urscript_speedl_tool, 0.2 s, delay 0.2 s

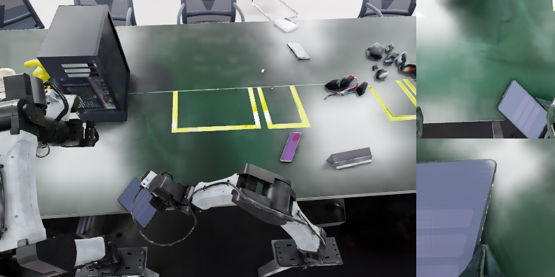R -199 824 323, -65 66 37, 49 0 87, 0. L -358 531 366, -3 89 46, 100 1 5, 98. Camera 837, 0 83 56, 100 0 0

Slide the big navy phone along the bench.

speedl(in_tool([-0.009, 0.036, -0.011, 0.00, 0.00, 0.00]), a=5) # right
rq_move(255) # right
speedl(in_tool([0.000, 0.000, 0.000, 0.00, 0.00, 0.00]), a=5) # left
rq_move(0) # left
